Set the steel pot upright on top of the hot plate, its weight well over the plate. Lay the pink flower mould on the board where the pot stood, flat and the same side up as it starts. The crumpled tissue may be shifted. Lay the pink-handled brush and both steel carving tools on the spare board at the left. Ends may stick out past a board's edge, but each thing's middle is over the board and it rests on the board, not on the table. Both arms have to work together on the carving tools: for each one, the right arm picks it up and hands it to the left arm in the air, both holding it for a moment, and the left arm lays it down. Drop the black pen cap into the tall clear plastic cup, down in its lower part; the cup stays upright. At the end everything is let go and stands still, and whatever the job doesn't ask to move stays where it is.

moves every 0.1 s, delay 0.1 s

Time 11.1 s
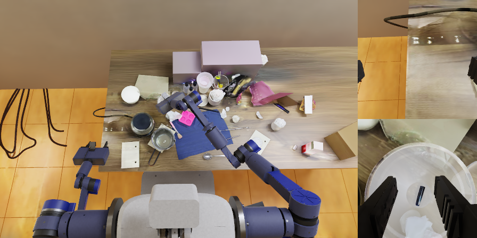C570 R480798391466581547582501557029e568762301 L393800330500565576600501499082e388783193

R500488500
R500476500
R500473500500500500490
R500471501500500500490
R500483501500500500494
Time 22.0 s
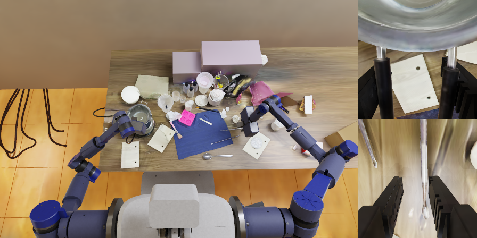C570 R593822356489599498491501600020e660740294 L442792345502600509597500475039e382770296

L500509500
L500506500e491495503
L500504500e490494504
L499504500
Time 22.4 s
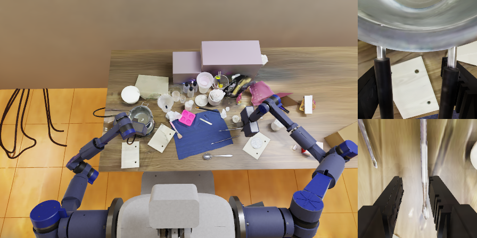C570 R593822356489599498491501600020e660740294 L442796344502600509596500473039e381770295

L499502500500500500523
L500500500500500500523
L500500500500500500519
hold
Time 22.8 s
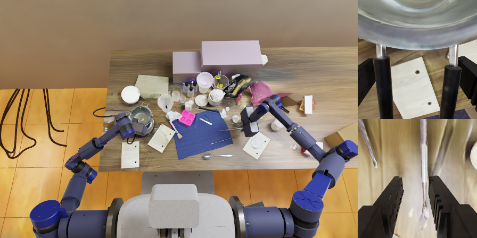C570 R593822356489599498491501600020e660740294 L442796344502600509596500473061e380769296

hold
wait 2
L500476500
L500451500
L502441502500500500460e505468533
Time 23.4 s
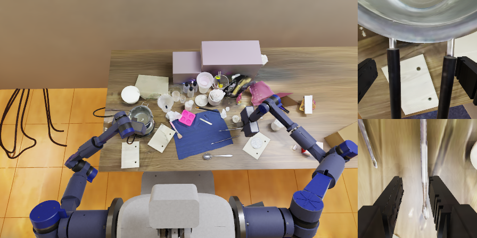C570 R593822356489599498491501600020e660740294 L441787344502600509597501474061e380765300

L501442501500500500460e501462535
L500466502501501500471
L500490501501501500488
L500500500500500500495
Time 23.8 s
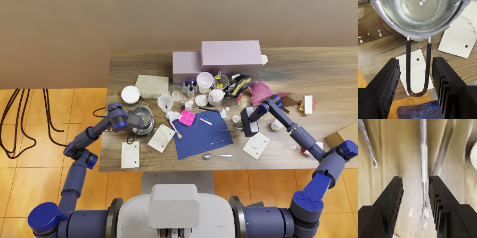C570 R593822356489599498491501600020e660740294 L442772345502600509597500474022e382756308

hold
hold
hold
L506503501500499500500e503499501
L520511503498495500500e509497504
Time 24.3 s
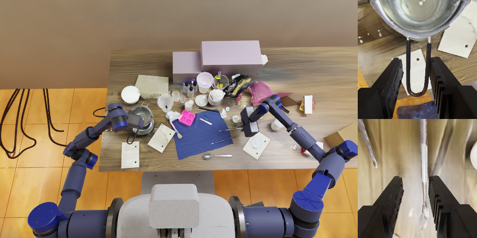C570 R593822356489599498491501600020e660740294 L442772345502600509597501474020e383756309

L537522506496491499500e518495507
L552532508496487499500e526493509
L559541508496483501500e533490510
L560548508497480502500e537488510
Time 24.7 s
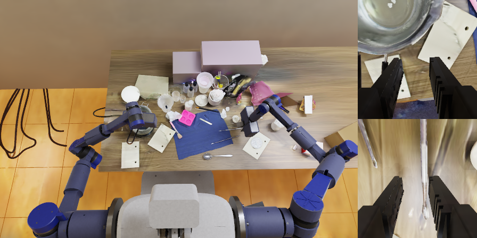C570 R593822356489599498491501600020e660740294 L462786348501600503600499495020e393753312

L557551511500478502500e538487508
L551551514502477503500e539486506
L542547516504477503500e539486505
L534541519506479502500e535487502
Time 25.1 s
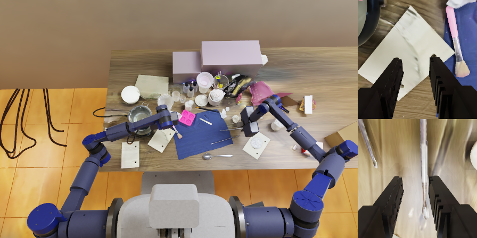C570 R593822356489599498491501600020e660740294 L484808354496600505595502531020e408748315

L524533520507482502500e530489501
L516523518506487501500e522491500
L509512511504493500500e512495500
L504504504502497500500e505498500
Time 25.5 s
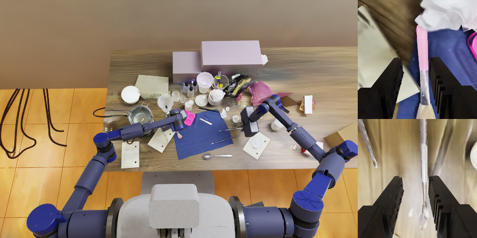C570 R593822356489599498491501600020e660740294 L492819361493599512587500549020e418745315

hold
hold
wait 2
L501505499500498500500
L503511497500495500500
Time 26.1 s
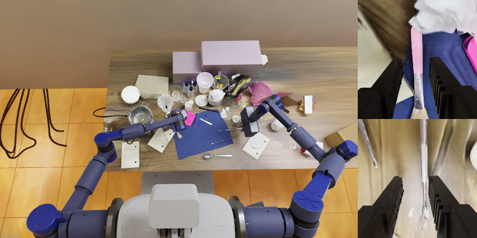C570 R593822356489599498491501600020e660740294 L492819362493599512586500551020e419744315

L503508497500496500500
L499508502
L496510506
L497506503
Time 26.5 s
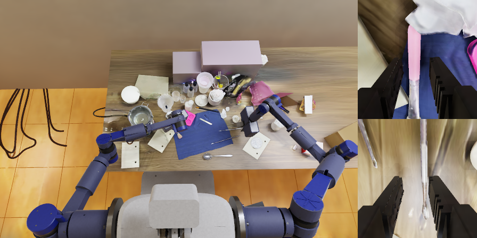C570 R593822356489599498491501600020e660740294 L492823362492599512584500555020e420745314

L499504501
L500506500
L500504500500500500479
L500501500500500500479
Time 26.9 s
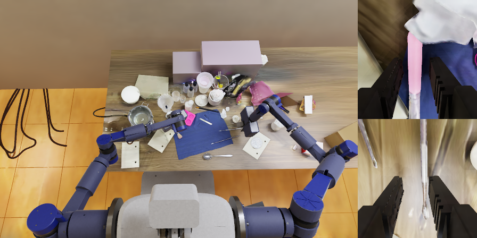C570 R593822356489599498491501600020e660740294 L492825363492599512584500555009e420746314

L500500500500500500492
L500500500500500500492
L500500499500500500492
L500494500
L500488500
L505480492
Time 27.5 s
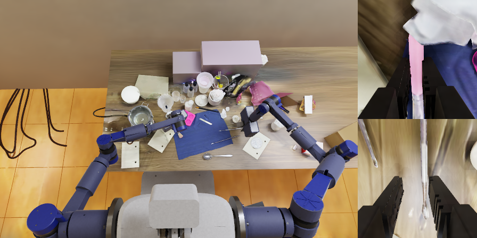C570 R593822356489599498491501600020e660740294 L492824362492599512584500554008e420745314

L511474484
L507471489
L502470498
L500483501
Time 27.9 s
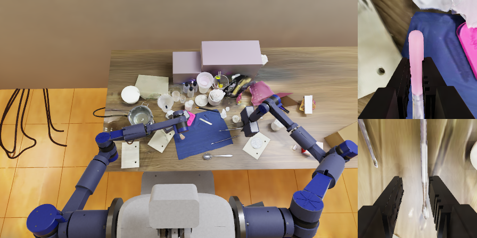C570 R593822356489599498491501600020e660740294 L495812358492599512584500554008e420743316

L500495501
hold
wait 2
L499500500500502500492e499500500
L496500500501507501492e494500502
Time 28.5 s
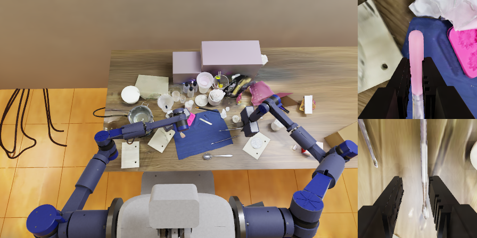C570 R593822356489599498491501600020e660740294 L495810359493599513584499554008e418741317

L491500501503514502492e487500503
L487500500505520503492e479501504
L484501497506525504492e473501505
L480503493506530505492e467500505
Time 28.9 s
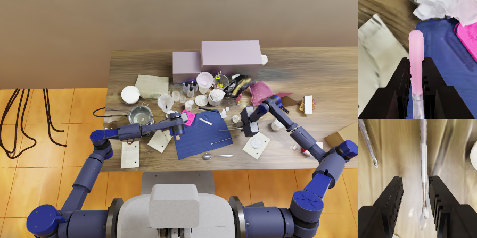C570 R593822356489599498491501600020e660740294 L490811357493598520596502527008e411742318

L477504487506533506492e463500504
L474504480505536507492e458500503
L472505473504538507492e457499501
L471506466503539507492e456498499
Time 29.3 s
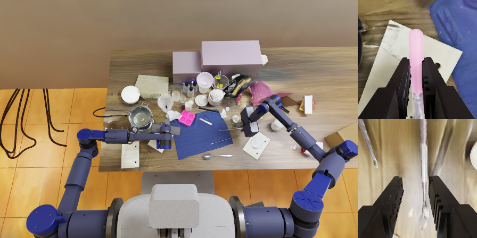C570 R593822356489599498491501600020e660740294 L480812348497595531596511473008e395741319

L470505459502539508492e456497497
L470504454501538507492e458497495
L471502452501535505492e459496493
L473499451500533504492e462496492
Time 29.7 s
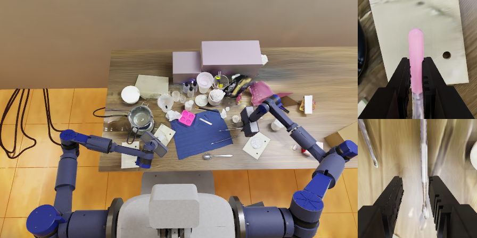C570 R593822356489599498491501600020e660740294 L468814328506595532563521426008e377740317

L475497451499530503492e466496491
L479495456499525502492e472496492
L483494463499520502492e477497493
L488494472499515501492e484498494
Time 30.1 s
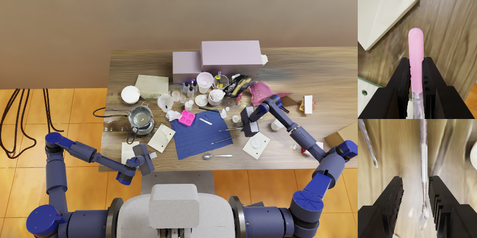C570 R593822356489599498491501600020e660740294 L459812309514595526529521407008e365739314

L492497484499509500492e489498496
L496499494e495499498
hold
hold
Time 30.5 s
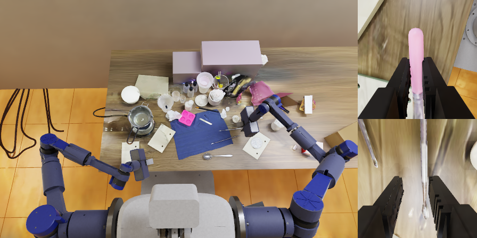C570 R593822356489599498491501600020e660740294 L457811305516596524522520405008e360737312

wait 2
L487506500501505502492e489493498
L458516499503516505492e462477491
L440519494503523506492e444467482
L450513492502517504492e454473481
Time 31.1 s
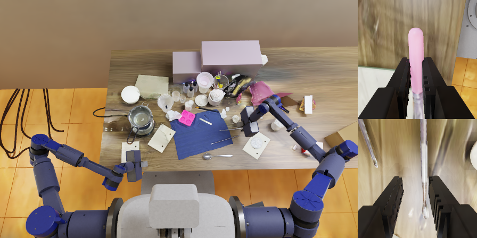C570 R593822356489599498491501600020e660740294 L442817303516596523499524403008e352732309

L479504497500506501492e481488491
L495500500
hold
hold
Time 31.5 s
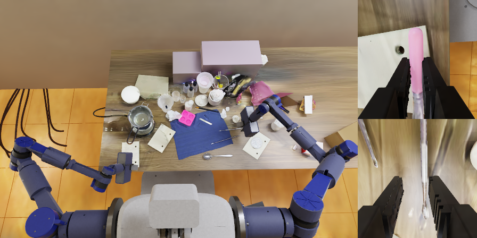C570 R593822356489599498491501600020e660740294 L436818302516596522493524403008e343727306

hold
L501504505
L502507510501499500492
L502508511
L502505506
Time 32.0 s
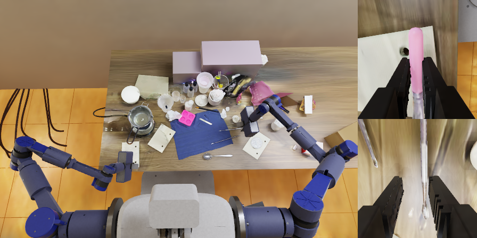C570 R593822356489599498491501600020e660740294 L437820305516596523494524403008e343727306

L501504502
L500505500
L500504500500500501516
L500501500500500501516
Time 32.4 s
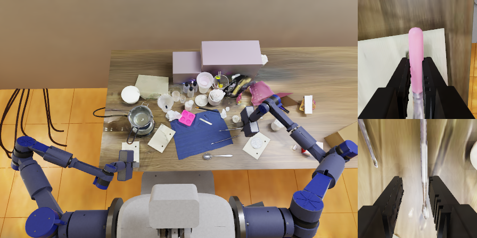C570 R593822356489599498491501600020e660740294 L438821306516596523494525403013e344728306

L500500500500500500510e498504496
Le497504496
hold
hold
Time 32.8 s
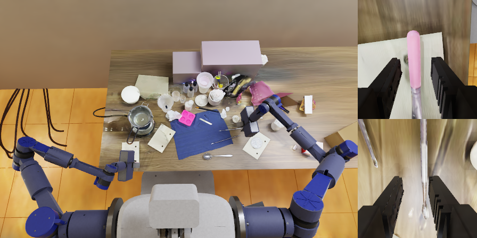C570 R593822356489599498491501600020e660740294 L438821305516596523493524403023e344728306

L500493500
L500487500
L501471489
L501458478
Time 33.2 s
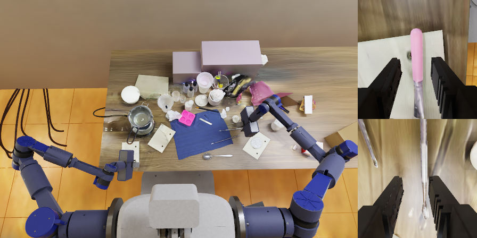C570 R593822356489599498491501600020e660740294 L438816303515596523494524403023e344727307

L501475487
L500494498e497503497
Le497505496
hold
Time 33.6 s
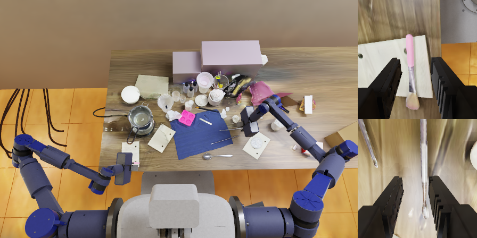C570 R593822356489599498491501600020e660740294 L438808300516596523493524403023e344725308

hold
hold
R500505503
R500511505
R499512505500499501500
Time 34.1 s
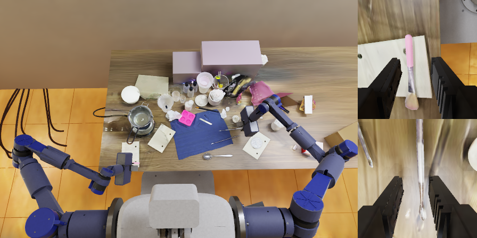C570 R593824358489599499491500600020e659741295 L438808300516596523493524403023e344725307

R499509503
R499507500
R500503500500500500480
R500501500500500500480
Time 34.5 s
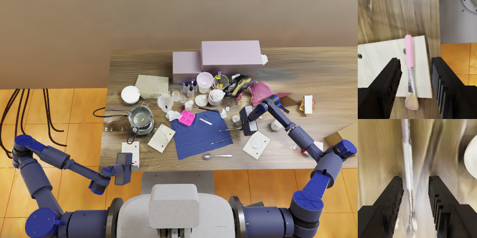C570 R593826359488599499490500600008e658742295 L438808300516596523493524403023e344725307

R500500500500500500493
R500501500500500500495
R500501500500500500495
R500500499500500500495
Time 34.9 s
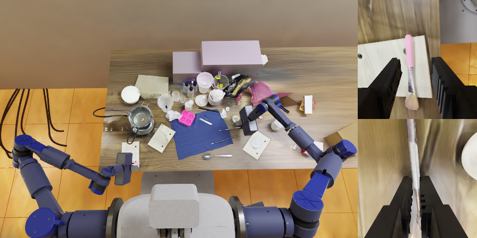C570 R593826359488599499490500600005e659741295 L438808300516596523493524403023e344725307

R500482500
R500464500
R499464499
R501469501
R501484501
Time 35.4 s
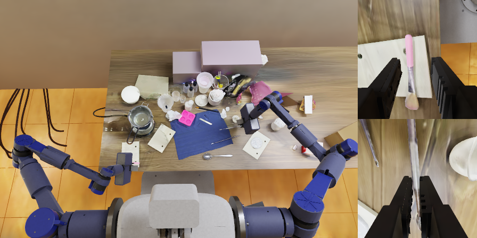C570 R592813358489599498489500599005e660738296 L438808300516596523493524403023e344725307

R500495500
hold
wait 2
L504499503e502500501
L514496512499499499500e509501505
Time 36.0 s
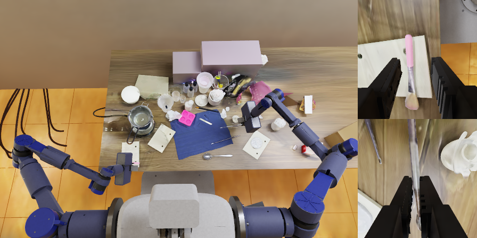C570 R592812359488599499489500599005e660736297 L439808300516596523494524403023e345725308

L527490521498497497500e517503510
L541481526497495495500e525505514
L552472524495495493500e531508515
L559464518491495490500e533509514
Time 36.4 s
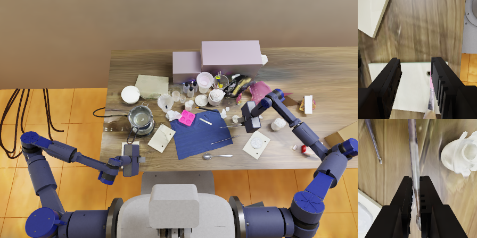C570 R592812359488599499489500599005e660736297 L454800311521596520501520402023e353727312

L561457511489495488500e531509512
L555456504488496488500e529508510
L544461498489499489500e523507507
L527475497493500493500e514505504
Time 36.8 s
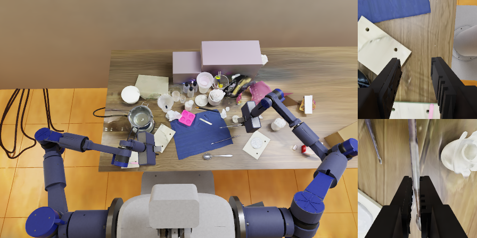C570 R592812359488599499489500599005e660736297 L477783314536593506508503400023e364730317

L510490498498500498500e507502502
L502498500
hold
hold
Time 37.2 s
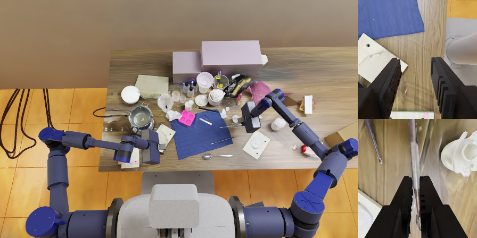C570 R592812359488599499489500599005e660737297 L480780314538592504508501400023e367731318

hold
R492501499e495503503
R468502493499499501496e484510510
R438503485498499502496e470518517
R411501476498499504496e455526523
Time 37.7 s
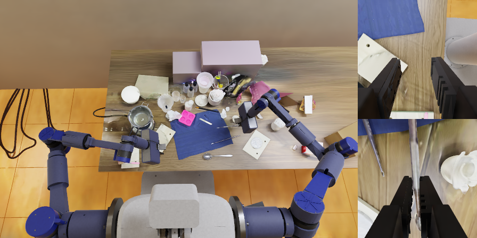C570 R579812356487599498490501600005e653740300 L480780314538592504508501400023e367731318

R394496466499498505496e444530523
R388488458500498506496e435529521
R385479450500499507496e428528518
R394473448500500507496e427523512
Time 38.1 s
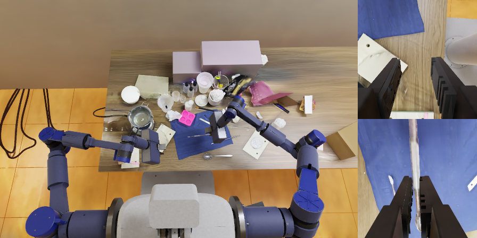C570 R533807338479598497490501599005e628751308 L480780314538592504508501400023e367731318

R406469447500500508496e431518507
R423468452500500508496e441512502
R443472462500500506496e454507500
R467482477500500504496e472504499
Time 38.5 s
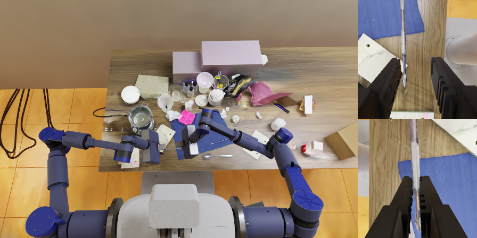C570 R500794318469595497491501600005e605758311 L480780314538592504508501400023e367731318

R487493491e490502499
R498499498
hold
hold
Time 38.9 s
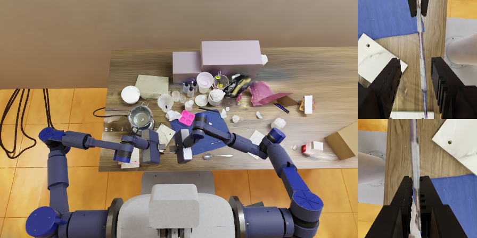C570 R496792315467594496490501600005e599757311 L480780314538592504508501400023e367731318

hold
R499480503
R499460505
R500473505
R500493502
hold
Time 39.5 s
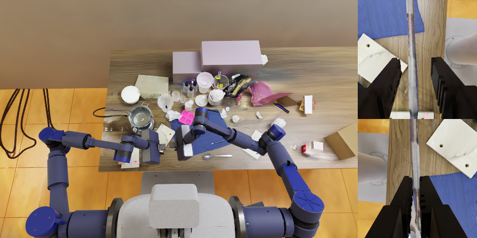C570 R496782317467594497491501600005e597754314 L480780314538592504508501400023e367731318

hold
L500500500499500500476
L500500500500500500476
L500500500500499500489
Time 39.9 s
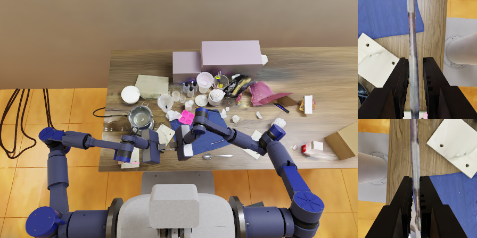C570 R496783316468595496491501600005e597754314 L480780314538592504509501400006e367731318

L500500499500500500495
L500500500500500500495
L500500500500500500495
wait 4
R500500500500500500518
R500500500500500500518
